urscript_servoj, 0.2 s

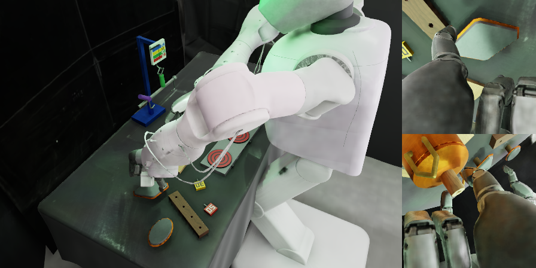R joints 84 -13 -22 84 -66 -22 -24, 430 163 101, -8 58 -81, -99 -14 0, 31, tips -45 -76 199, -42 -115 198, -24 -79 95, -4 -82 90, 15 -87 80. L joints 138 -57 -89 99 -104 -16 -3, 414 393 85, 9 24 -97, 94 -34 0, 92, tips -60 47 196, -60 156 196, -25 78 98, -4 80 93, 15 85 83. Camera -16 879 870, 32 -66 -68, -90 -43 -2
servoj([1.4679, -0.2300, -0.3891, 1.4610, -1.1530, -0.3873, -0.4250]) # right
rq_move(170) # right
set_thumb([-0.045, -0.076, 0.199]) # right
set_index([-0.042, -0.115, 0.198]) # right
set_middle([-0.024, -0.079, 0.095]) # right
set_ring([-0.004, -0.082, 0.090]) # right
set_little([0.015, -0.087, 0.080]) # right
servoj([2.4095, -0.9999, -1.5561, 1.7325, -1.8182, -0.2791, -0.0480]) # left
rq_move(6) # left
set_thumb([-0.060, 0.047, 0.196]) # left
set_index([-0.060, 0.156, 0.196]) # left
set_middle([-0.025, 0.078, 0.098]) # left
set_ring([-0.004, 0.080, 0.093]) # left
set_little([0.015, 0.085, 0.083]) # left

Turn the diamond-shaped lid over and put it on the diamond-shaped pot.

servoj([1.4778, -0.2409, -0.3865, 1.4783, -1.1509, -0.3845, -0.4294]) # right
rq_move(162) # right
set_ring([-0.004, -0.081, 0.090]) # right
servoj([2.3925, -0.9986, -1.5461, 1.7236, -1.8182, -0.2834, -0.0497]) # left
rq_move(0) # left
set_thumb([-0.060, 0.048, 0.197]) # left
set_index([-0.060, 0.155, 0.196]) # left
